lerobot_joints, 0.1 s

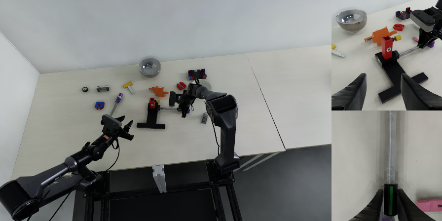R joints 17 118 -68 23 38 -83, 371 -153 24, 9 24 -97, 98 -18 5, 15. L joints -44 56 -14 -37 -14 35, 238 129 193, 74 -50 -45, -58 -82 -6, 41. Camera -156 -33 998, 47 -3 -88, -9 -100 -1
{"right_j1.pos": 17.4, "right_j2.pos": 117.8, "right_j3.pos": -67.8, "right_j4.pos": 23.2, "right_j5.pos": 37.8, "right_j6.pos": -83.3, "right_grip.pos": 15, "left_j1.pos": -44.2, "left_j2.pos": 56.4, "left_j3.pos": -14.4, "left_j4.pos": -36.5, "left_j5.pos": -14.2, "left_j6.pos": 34.8, "left_grip.pos": 41}

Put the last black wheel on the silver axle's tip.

{"right_j1.pos": 16.0, "right_j2.pos": 118.6, "right_j3.pos": -68.3, "right_j4.pos": 24.8, "right_j5.pos": 38.1, "right_j6.pos": -86.4, "right_grip.pos": 0, "left_j1.pos": -44.2, "left_j2.pos": 56.4, "left_j3.pos": -14.4, "left_j4.pos": -36.5, "left_j5.pos": -14.2, "left_j6.pos": 34.8, "left_grip.pos": 42}
